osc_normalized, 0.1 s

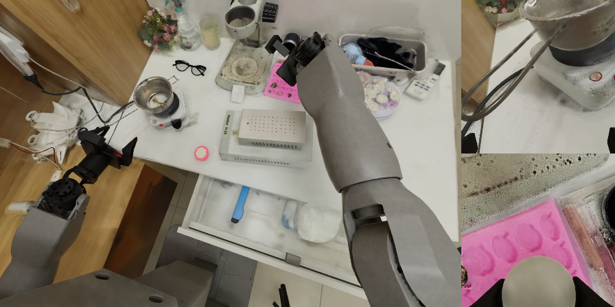R 812 -194 41, 46 28 -84, 84 -45 31, 46. L 452 249 92, 93 0 -36, -12 -95 -30, 90. Camera 323 -211 613, 27 20 -94, 27 -95 -13

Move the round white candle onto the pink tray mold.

[0.002, 0.001, -0.009, 0.000, 0.000, 0.000, 0.10, 0.000, 0.000, 0.000, 0.000, 0.000, 0.000, -0.98]
